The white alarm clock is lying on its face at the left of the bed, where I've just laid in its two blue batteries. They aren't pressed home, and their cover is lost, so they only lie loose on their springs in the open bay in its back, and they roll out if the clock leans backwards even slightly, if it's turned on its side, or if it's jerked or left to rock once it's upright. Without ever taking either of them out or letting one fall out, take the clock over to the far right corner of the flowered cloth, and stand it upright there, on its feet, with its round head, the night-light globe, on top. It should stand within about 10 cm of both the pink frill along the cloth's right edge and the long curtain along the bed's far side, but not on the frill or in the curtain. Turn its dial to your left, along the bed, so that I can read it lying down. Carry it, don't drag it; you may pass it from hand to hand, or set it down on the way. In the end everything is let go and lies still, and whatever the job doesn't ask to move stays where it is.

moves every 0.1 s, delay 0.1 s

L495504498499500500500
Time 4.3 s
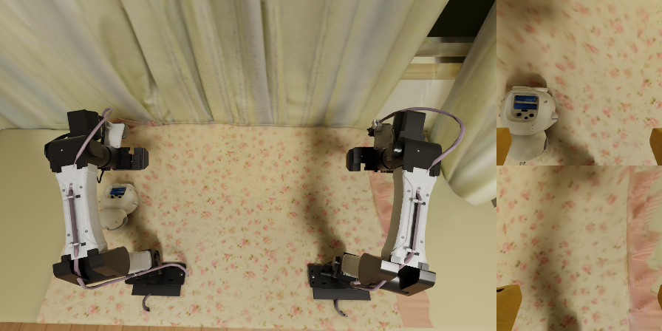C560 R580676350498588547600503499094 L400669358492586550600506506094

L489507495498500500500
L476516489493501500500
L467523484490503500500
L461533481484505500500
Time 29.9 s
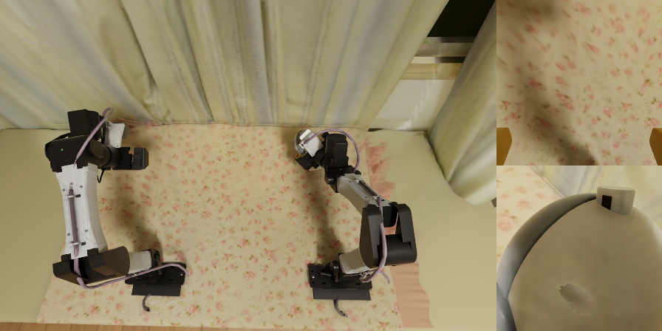C560 R550711396467552579570457558089 L400669358491586550600506506094

R515478510508485519490
R515477511508486518490
R517472512509486519490
R517466515511485519490
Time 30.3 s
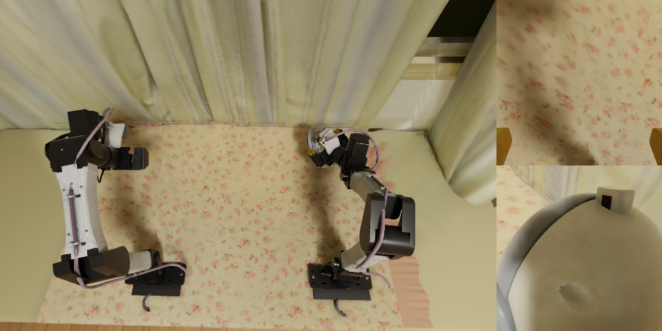C560 R560714399455544577574470560089 L400669358491586550600506506094

R519461518512486519490
R521460519512486518490
R522462518511486517490
R522465517511486516490
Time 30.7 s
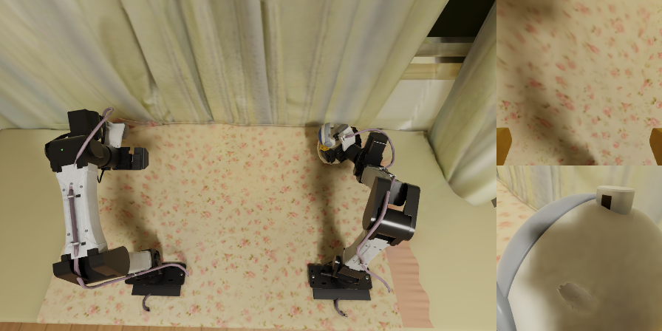C560 R571713406445532577576481562089 L400669358491586550600506506094

R524467517510487515490
R525469517509487515490
R519470514509487512490
R517473512508488510490
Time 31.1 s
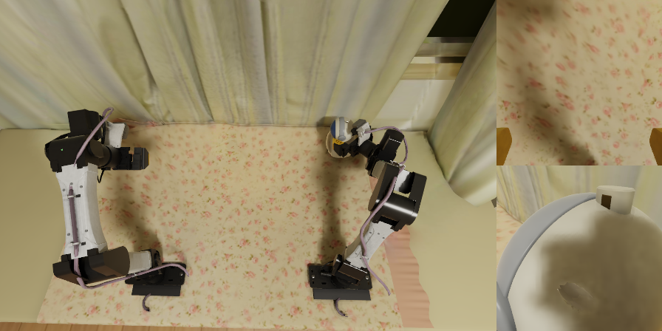C560 R582713412439520576576489564089 L400669358491586550600506506094

R513474510507488508490
R512474510508489507490
R506473506508491504490
R504474505507492503490
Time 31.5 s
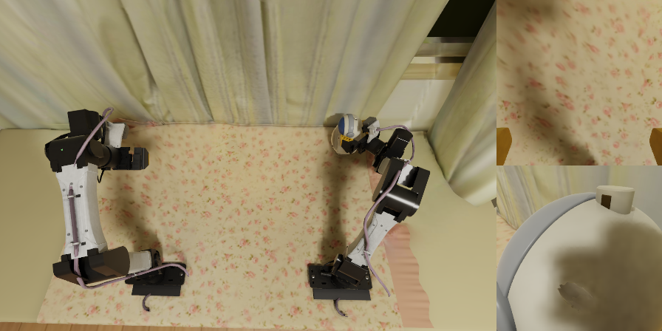C560 R587714416435514575575495566089 L400669358491586550600506506094

R503475505507492502490
R505475507507493501490
R506476505507493501490
R504475504507494500490
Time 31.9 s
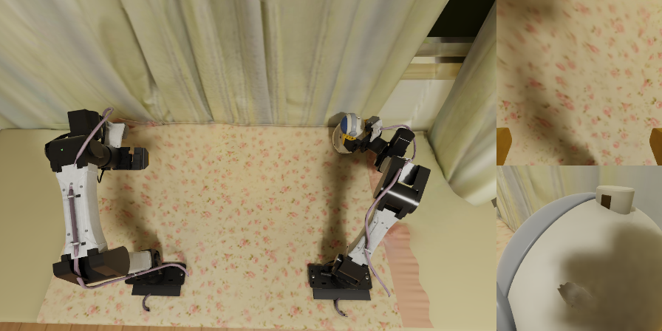C560 R589714418433512573574497568089 L400669358491586550600506506094

R503476504507494500490
R503476505507494499490
R504477505507494499490
R503476504507494499490
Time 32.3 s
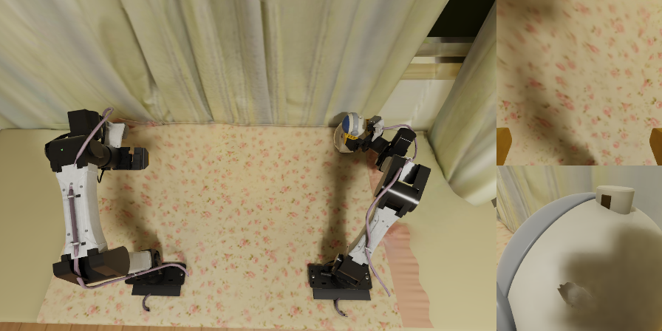C560 R591715419433511573573498568089 L400669358491586550600506506094

R501476502507494499490
R499475501507494499490
R498473501507494498490
R498473501507494498490
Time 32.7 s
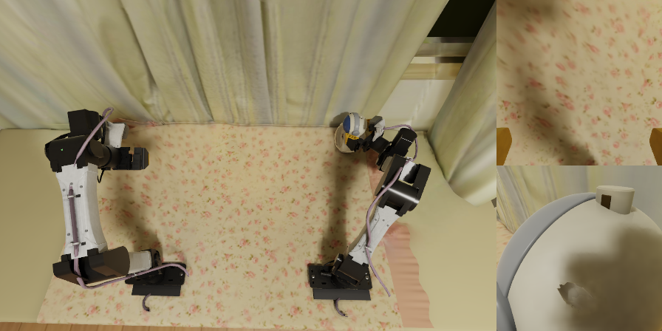C560 R591716419432510573573499568089 L400669358491586550600506506094

R498473501507494498490
R498473501508494498490
R498473501507494498490
R498474501507495498490
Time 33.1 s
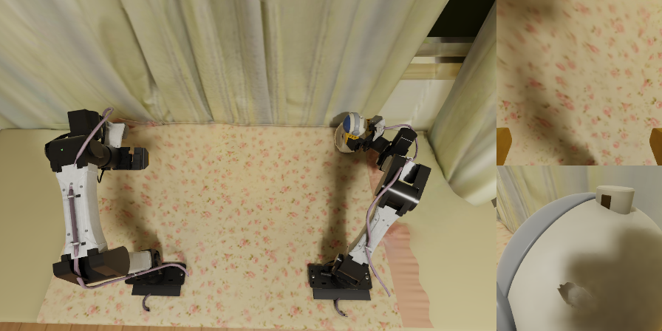C560 R591716419432510573573499568089 L400669358491586550600506506094

R498474501507495498490
R498474501507495498490
R499474501507495498490
R498474501507495498490
R498474501507495498490
R498474501507495498490
R499474501507495498490
R499474501507495498490
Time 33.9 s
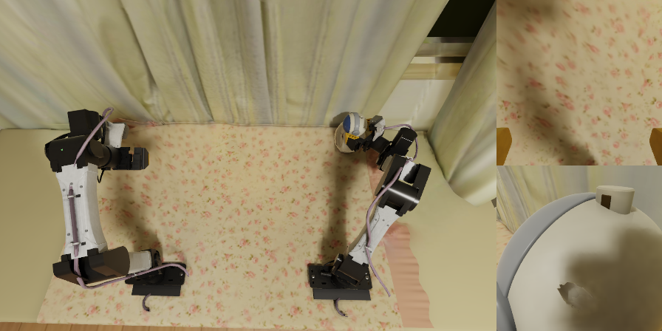C560 R591715419432510572573499569089 L400669358491586550600506506094

R498477500507495498490
R498480499506496498490
R499481499505496498490
R499482500504497498490
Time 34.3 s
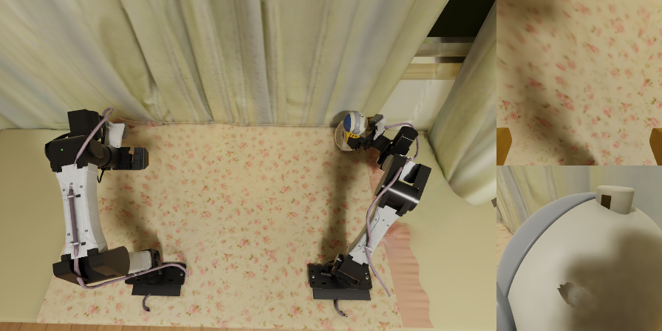C560 R591714420431509572572497570089 L400669358491586550600506506094

R499482500505497498490
R499480500506497498490
R499480500506497498490
R499481500505497498490
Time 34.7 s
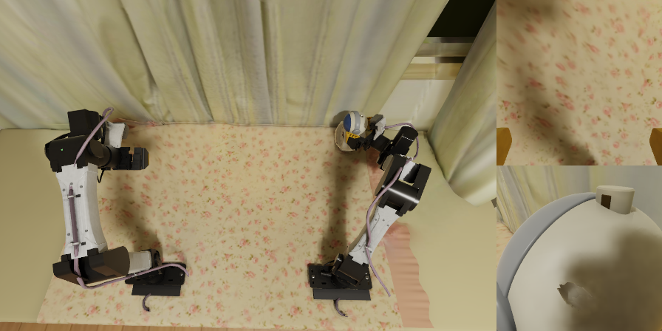C560 R591714420431509572572497570089 L400669358491586550600506506094

R499482500504497498490
R499482500505497498490
R499481500505497498490
R499480500506497498490
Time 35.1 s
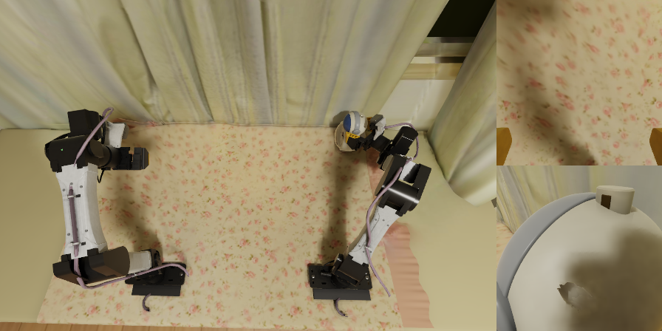C560 R591714419431509572572498570089 L400669358491586550600506506094

R499481500505497498490
R499481500505497498490
R499482500505497498490
R499482500505497498490
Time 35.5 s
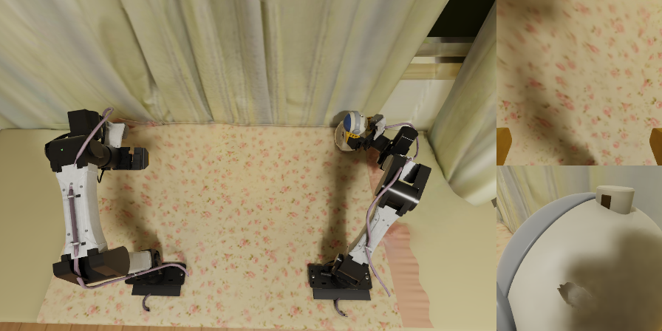C560 R591714420431509572572497570089 L400669358491586550600506506094

R499482500505497499490
R500482501505497499490
R500482501505497500490
R500483502505497501490
R500484502505497502490
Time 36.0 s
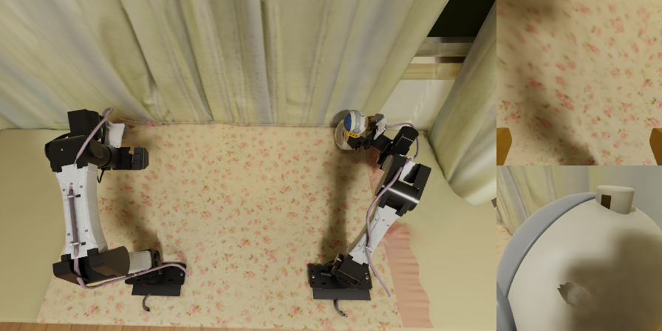C560 R591712420431507572572495569089 L400669358491586550600506506094

R499485501504497503490
R499487501502497503490
R499487500502497503490
R499489500502497502490
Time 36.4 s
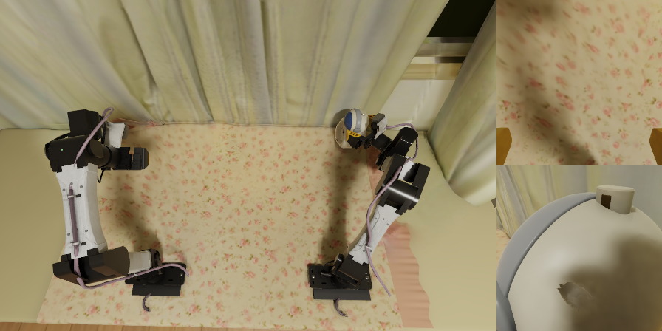C560 R591711421430503572572495570089 L400669358491586550600506506094

R500490501502497502490
R500493501501497501490
R500494501
R501493501502498500490
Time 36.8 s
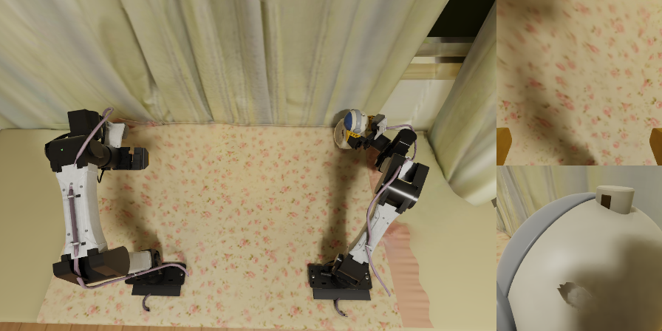C560 R591713420430502571571498570089 L400669358491586550600506506094

R501494502502498500490
R501495502501498500490
R501495502
R501494502502498499490
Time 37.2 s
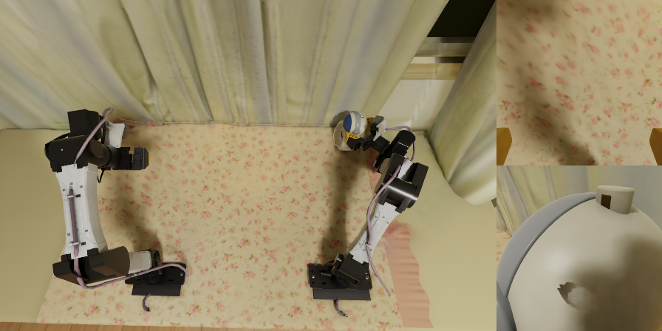C560 R591715420429503571571501571089 L400669358491586550600506506094

R501494502502498499490
R501495502
R501495502502498500490
R501497502
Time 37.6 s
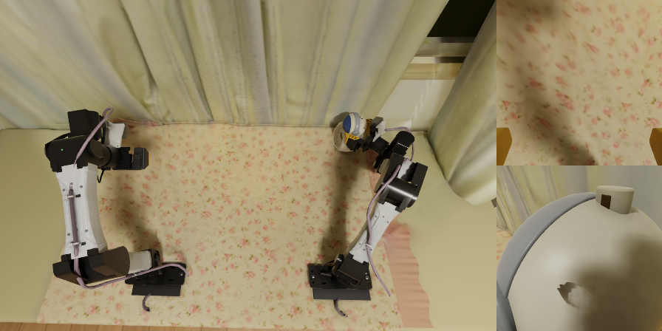C560 R591716420429503570570502571089 L400669358491586550600506506094

R501500502501499500490
R501503502500499500490
R501505502499499500490
R501508502
